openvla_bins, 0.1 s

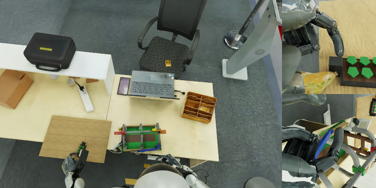R 98 409 1087, -98 21 5, -20 -96 21, 38, tips 26 106 128, 18 150 137, 2 107 74, -19 110 78, -39 109 74. L -408 402 1232, 24 -4 97, 89 41 -20, 29, tips 55 -112 115, 58 -148 129, 28 -105 68, 7 -114 72, -12 -119 68. Camera 1320, 1 -46 -89

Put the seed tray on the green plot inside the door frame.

128 128 128 128 128 128 112 128 128 128 128 128 128 128 128 128 128 128 128 128 128 128 128 128 128 128 129 129 0 128 123 124 126 135 127 128 128 128 128 128 128 128 128 128
